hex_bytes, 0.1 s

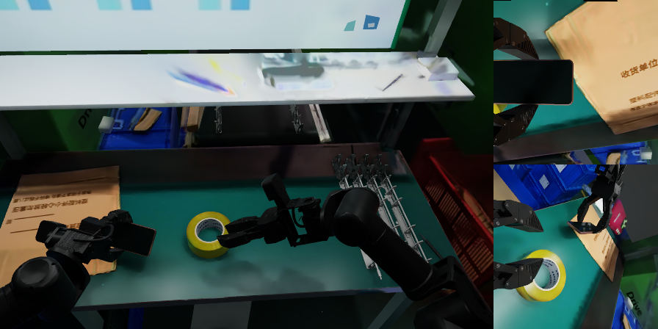R -31 769 492, -81 56 15, 38 32 87, 46. L -316 819 516, 15 83 55, 23 -56 79, 76. Camera 911, 2 72 70, 100 -3 0

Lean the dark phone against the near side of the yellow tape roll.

7F87D77F283D8067FF94B7758117E07858237E27E2
